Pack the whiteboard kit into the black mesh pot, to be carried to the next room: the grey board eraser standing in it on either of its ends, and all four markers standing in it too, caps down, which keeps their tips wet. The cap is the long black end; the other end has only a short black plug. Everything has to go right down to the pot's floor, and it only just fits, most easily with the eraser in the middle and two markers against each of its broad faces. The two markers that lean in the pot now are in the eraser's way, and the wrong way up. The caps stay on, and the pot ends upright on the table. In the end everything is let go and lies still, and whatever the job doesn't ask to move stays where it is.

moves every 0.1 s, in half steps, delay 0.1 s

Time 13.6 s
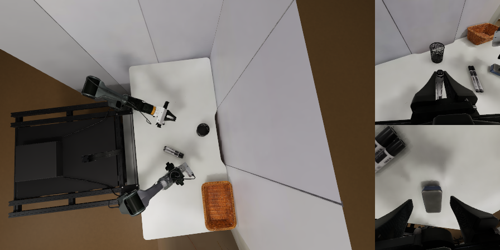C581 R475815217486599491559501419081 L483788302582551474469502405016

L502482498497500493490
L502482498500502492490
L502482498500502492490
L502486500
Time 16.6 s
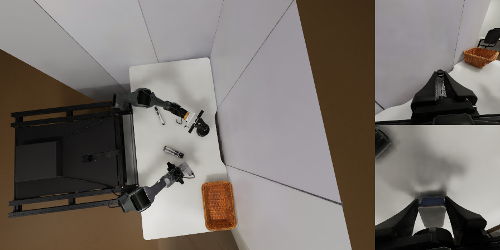C581 R475827217487599491559501420056 L533795287584509447447501415016

R516410544526498472490 L511506508
R526396578544496449490 L511504508
R533396606557494433490 L509504508
R542394624568492421490 L509502508
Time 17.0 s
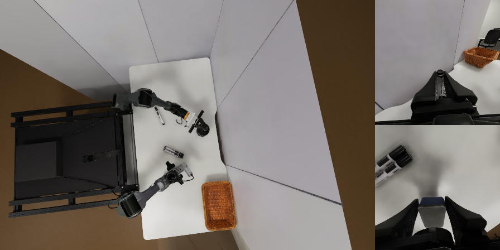C581 R477815222503600505560502420056 L533796288584508447447501415016

R545388628570492418490 L509502508
R544382622568492417490 L509502508
R541376618568492419490 L509502506
R534382600560492428490 L507502505
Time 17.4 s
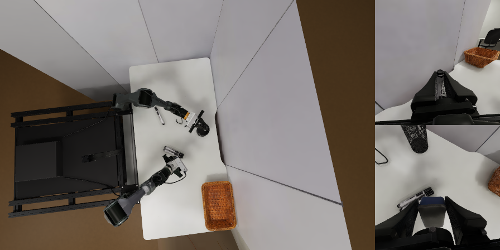C581 R483803240543582538564502424056 L533796288585508447447501415016

R529390585555494437490 L504500503
R520414559539496454490
R513434541528496469490
R506460523515498483490
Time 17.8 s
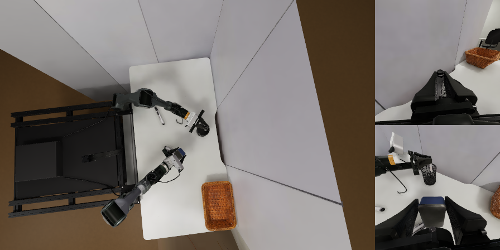C581 R488791252562553558567501426056 L534796289585508448448501415016

R501476514510498492490
R498484512505498495490
R498486510
R498486510
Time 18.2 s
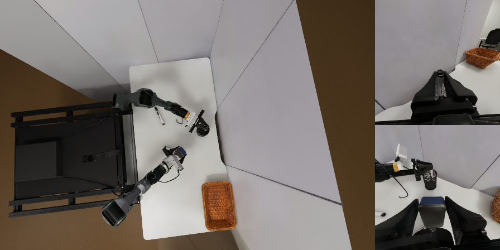C581 R489790254564548559567501426056 L534796289585508448448501415016

R499486508
R501486506
R501490504
R502492502
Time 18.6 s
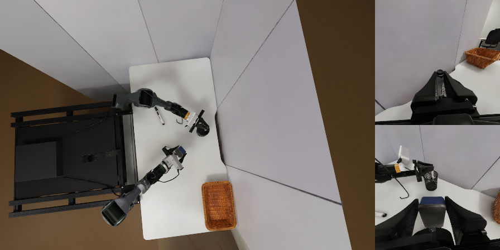C581 R488789254564547560568501427056 L534796289585508448448501415016

R502492502
R502494500
R502494500
R502494500
R502494500
R502496500
R502496500
R502496500
R502496500
R500496500
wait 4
L500500500500500498514
L500500500500500498511
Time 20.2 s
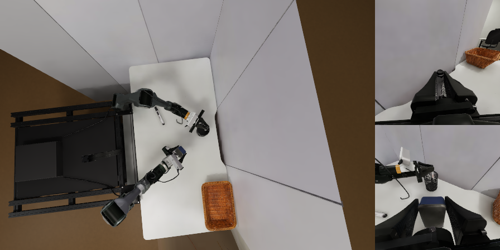C581 R488788255564547561568501427056 L534796289585508448448501415016

L500500500500500500508
hold
hold
hold
